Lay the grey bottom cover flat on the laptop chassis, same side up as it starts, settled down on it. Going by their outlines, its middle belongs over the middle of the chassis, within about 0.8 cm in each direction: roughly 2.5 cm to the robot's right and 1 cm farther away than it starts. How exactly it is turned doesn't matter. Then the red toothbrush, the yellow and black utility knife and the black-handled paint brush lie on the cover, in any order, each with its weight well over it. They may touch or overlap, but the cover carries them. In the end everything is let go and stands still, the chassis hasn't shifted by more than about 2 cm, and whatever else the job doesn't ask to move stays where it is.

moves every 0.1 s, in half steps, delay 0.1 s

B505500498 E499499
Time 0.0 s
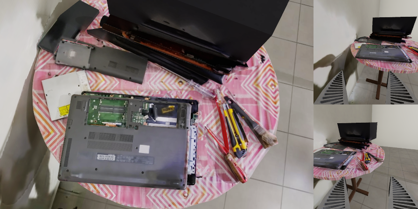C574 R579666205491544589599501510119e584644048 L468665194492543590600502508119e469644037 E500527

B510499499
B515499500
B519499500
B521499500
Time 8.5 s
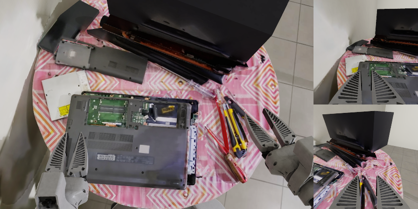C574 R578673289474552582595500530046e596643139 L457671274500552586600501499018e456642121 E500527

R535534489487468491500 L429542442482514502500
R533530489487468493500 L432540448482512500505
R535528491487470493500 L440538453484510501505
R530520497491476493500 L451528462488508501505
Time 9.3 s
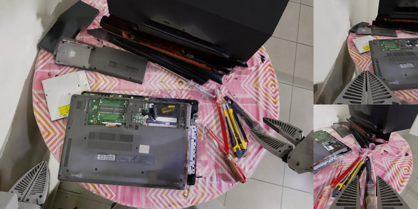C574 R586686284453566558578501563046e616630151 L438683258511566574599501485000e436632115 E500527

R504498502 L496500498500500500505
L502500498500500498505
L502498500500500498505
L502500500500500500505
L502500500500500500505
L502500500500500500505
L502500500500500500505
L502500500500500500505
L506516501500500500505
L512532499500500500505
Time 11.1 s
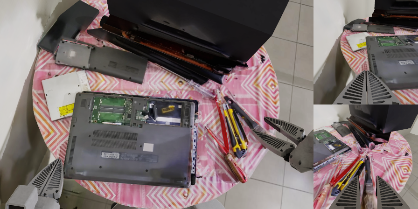C574 R587686284452567557577500564046e616629153 L446689261512567574599500485000e440635117 E500527

L519502512500500500505
L517502510500500500505
L511502507500500500505
L502504502498500502505
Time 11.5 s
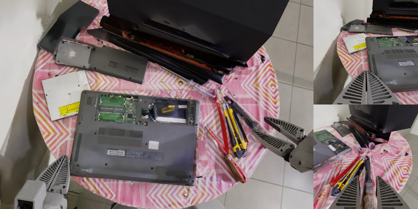C574 R587686284452567557577500564046e616629153 L450689263512566574599500484000e441635119 E500527

L498502500498500502505
L496502498500498500505
L494504495500498500505
L496502498500500500505
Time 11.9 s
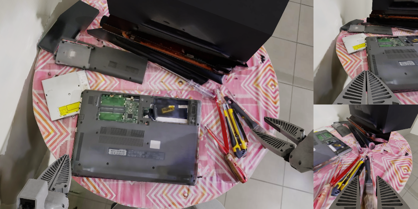C574 R587686284452567557577500564046e616629153 L450689263512567574599500485000e442635119 E500527

L498500500500500500505
L498500500500500500505
R495510508500498500500 L490484499500500500505
R491520515500494498500 L484470501500500500505
R491522515 L470450477504496500505
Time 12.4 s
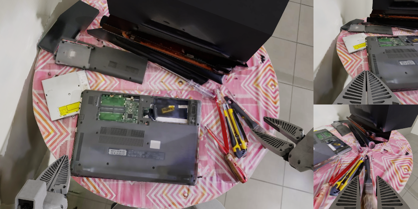C574 R587688285452567556576500564046e615628153 L449688263512567573599500485000e441635118 E500527

R493518511 L462438453510492499505
R494518503 L472460433510490499505
R496516502 L480482426510490499505
R498512502502500502496 L495494441506494499505
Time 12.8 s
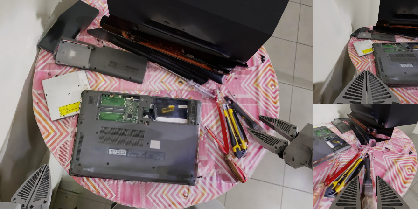C574 R586692287452567556575500566046e613627156 L441677255506561579600501491000e440638109 E500527

R498508502 L499500460504498498505
R498504500500500500492 L502500480502500498505
R498500500500502500495 L505500494500500500505
R498500500500502500493 L506496501502500500505
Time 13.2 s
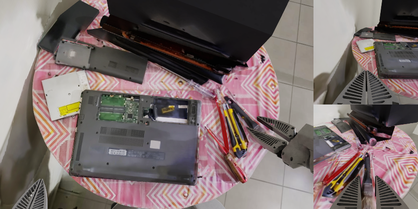C574 R586693287451567556575499566038e612627156 L439677248505559580600501493000e442641101 E500527

R498502498498500502495 L504496500502500498505
R500502498498500502464 L502498500500500498505
R500500500500500500465 L504496500500500500505
R498488500500502500466 L504498500500500500505
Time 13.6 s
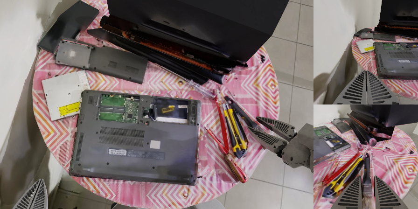C574 R585693287451567556575500566035e612627156 L440676248505559581600501494000e442641100 E500527

R498476498500500500466 L502500500500500500505e490494495
R502450500500500500466 L500500500500500500505e490494495
R504432502 L494502497500500500505
R504438502 L498502500500500500505
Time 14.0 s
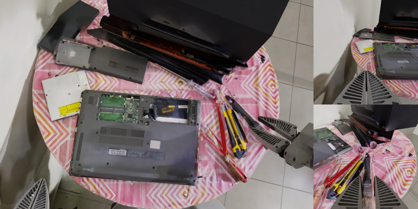C574 R585687286452567556575499566035e614627156 L440676248505559581600501493000e441641100 E500527

R504452504 L500500500500500500505
R502474502 L500500500500500500505
R502484502 L500498500500500500505
R500490502 L500500500500500500505
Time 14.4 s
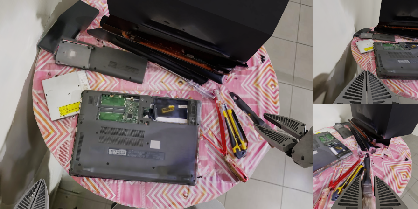C574 R585681287452567556575499566035e616626156 L440676248505559581600501493000e441641100 E500527

R500492502 L502500500500500500505
R500494502 L502500500500500500505
R500494502 L502500500500500500505
R500494502 L500500500500500500505
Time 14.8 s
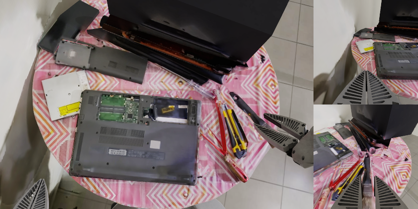C574 R585680287452567556575499566035e616626156 L440676248505559581600501494000e441641100 E500527

R502496502 L500498500500500500505
L500498500500500500505
L500500500500500500505
L500500500500500500505
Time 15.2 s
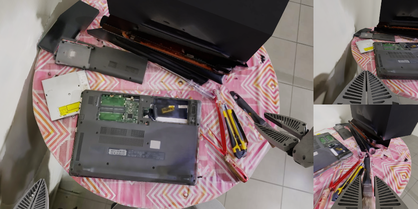C574 R585680287452567556575500566035e615626156 L440676248505559580600501494000e441641100 E500527

L500500500500500500505
R482498496 L500500500500500500505
R462498495 L500500500500500500505
R423502485500502502490 L500500500500500500505
R395504481 L500500500500500500505
R370506475498502502490 L500500500500500500505
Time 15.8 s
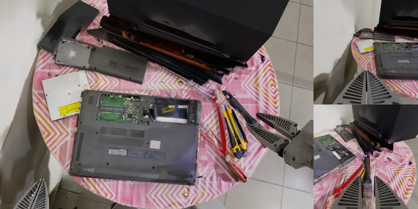C574 R576678286452566557576499565035e612628155 L440676248505559580600501494000e441641100 E500527

R360506474 L500500500500500500505
R352506471498502500490 L500500500500500500505
R352504471 L500500500500500500505
R350502469500502500490 L500500500500500500505
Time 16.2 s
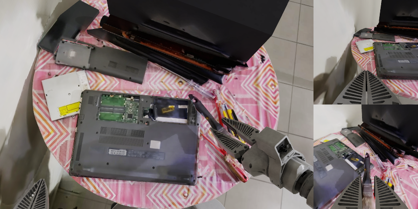C574 R550678282453566558578500563035e599633153 L440676248505559580600501493000e441641100 E500527

R352502471 L500500500500500500505
R350502471498502500490 L500498500500500500505
R352500471 L500498500500500500505
R350496473500502502490 L500500500500500500505
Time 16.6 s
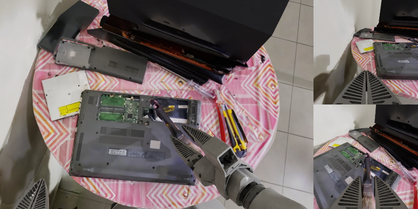C574 R522679278455567559580500561035e581633150 L440676248505559581600501493000e441641100 E500527

R352496473 L500500500500500500505
R352496473500502500490 L500500500500500500505
R358492476 L500500500500500500505
R380504477502500502490 L500500500500500500505
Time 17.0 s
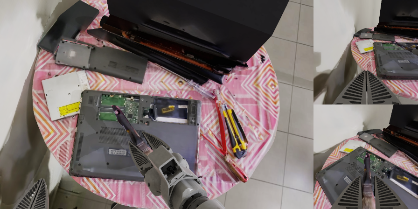C574 R495679273457567560581501558035e563628147 L440676248505559581600501493000e441641100 E500527

R403516484 L500500500500500500505
R447526491e488486503 L500500500500500500505
R478524498e507498509 L500500500500500500505
R505520506 L500500500500500500505
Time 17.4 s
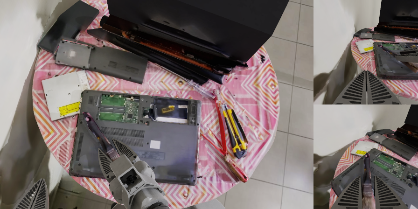C574 R478683270455566560581502558035e554622146 L440676248505559581600501493000e441641100 E500527

R504514504 L500500500500500500505
R498506500500500498516 L500500500500500500505
R496502498500500498516 L500498500500500500505
R496500498500500498514e506502503 L500498500500500500505
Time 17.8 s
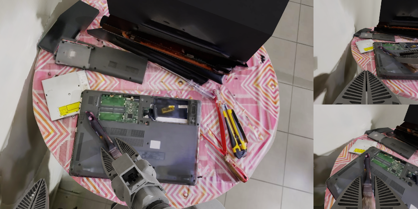C574 R479686271456566560582501558040e555623147 L440676248505559580600501493000e441641100 E500527

R496500498e508504503 L500500498500500500505
R506500503 L500500498500500500505
L500500498500500500505
L500500500500500500505
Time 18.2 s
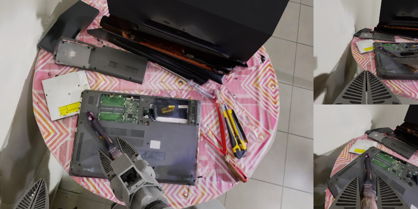C574 R479686271456567560582501558047e556623147 L440676248505559581600501493000e441641100 E500527

L500500500500500500505
L500500500500500500505
L500500500500500500505
L500500500500500500505
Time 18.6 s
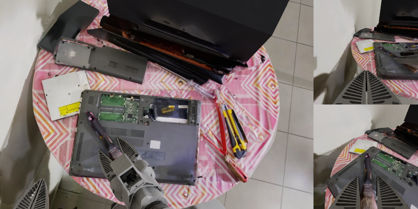C574 R479686270457567560582501558047e556623147 L440676248505559580600501493000e441641100 E500527

L500500500500500500505
R500484498 L500500500500500500505
R502468496 L500500500500500500505
R535458495502504502500 L500498500500500500505
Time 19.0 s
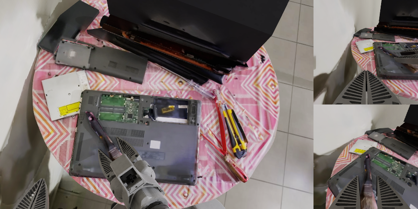C574 R479684270457567560582501558047e557624147 L440676248505559580600501493000e441641100 E500527

R569456496502508502500e543538494 L500498500500500500505
R606484499500512500500e559548491 L500500500500500500505
R630506507500514498500 L500498500500500500505
R640516508500516500500 L500498500500500500505
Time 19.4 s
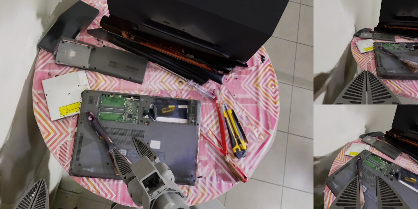C574 R493676270459565564585501553047e564630145 L440676248505559580600501494000e441641100 E500527

R640514506500516500500 L500498500500500500505
R636516504500516500500 L500498500500500500505
R634514504500516500500 L500498500502500500505
R634514504500516500500 L500500500502500500505
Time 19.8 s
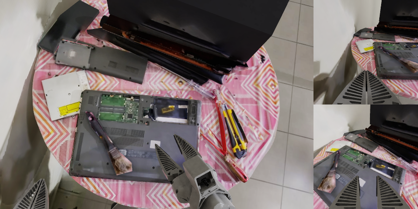C574 R521678272467565568590500544047e576638141 L440676248505559580600501494000e441641100 E500527

R634514504500516500500 L500500500500500500505
R634514504500516500500 L500498500500500500505
R634512504500516500500 L500500500500500500505
R628512503500514500500e560514485 L500500500500500500505
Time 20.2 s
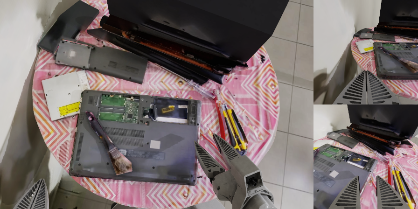C574 R547680273474564572594500533047e586643138 L440676248505559581600501493000e441641100 E500527

R624512503500514500500e560512485 L500500500500500500505
R610512508502514498500 L500500500500500500505
R586514507502510500500 L500500500500500500505
R548520504 L500500500500500500505
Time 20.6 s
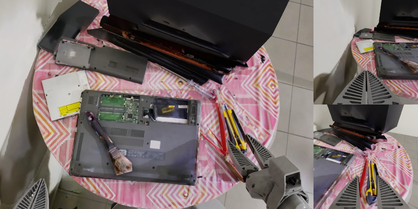C574 R570682274481565574597500525047e595645135 L440676248505559581600501493000e441641100 E500527

R526524502 L500500500500500500505
R510516501 L500500500500500500505
R506504503 L500500500500500500505
R504498502 L500500500500500500505
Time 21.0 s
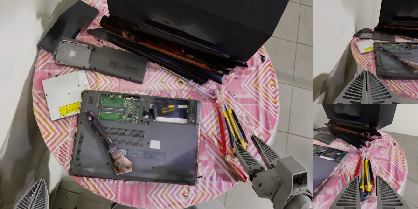C574 R574686274482564574597501523047e598646134 L440676248505559581600501493000e441641100 E500527

R504498502 L500500500500500500505
R504498502 L500500500500500500505
R502498502 L500500500500500500505
R504498502 L500500500500500500505
R504500502 L500500500500500500505
L500500500500500500505
L500500500500500500505
L500500500500500500505
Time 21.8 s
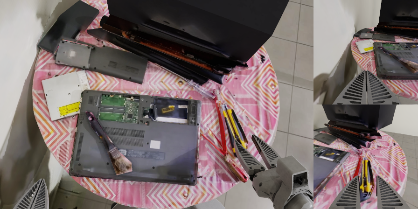C574 R574686274482564574597501523047e598646133 L440676248505559581600501493000e441641100 E500527

L500500500500500500505
R498508500502500498508 L500500500500500500505
R496518500502500498508 L500500500500500500505
R494522497500498498505 L500500500500500500505
R496520498 L500500500500500500505
R496518500 L500500500500500500505
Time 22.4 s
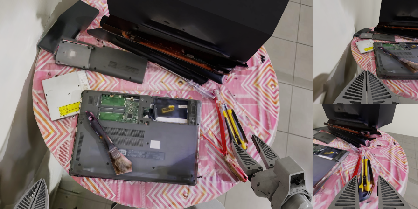C574 R574688274482564575597500523054e598647132 L440676248505559581600501493000e441641100 E500527

R494520499 L500500500500500500505
R494518497 L500500500500500500505
R496518498 L500500500500500500505
R496514498 L500500500500500500505
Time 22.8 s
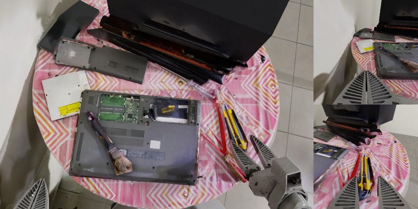C574 R575692274482563575597500523054e598647131 L440676248505559580600501493000e441641100 E500527

R494510497 L500498500500500500505
R494506497500500500493 L500498500500500500505
R494504497500500500493 L500500500500500500505
R496502498498500500491e512498503 L500500498500500500505
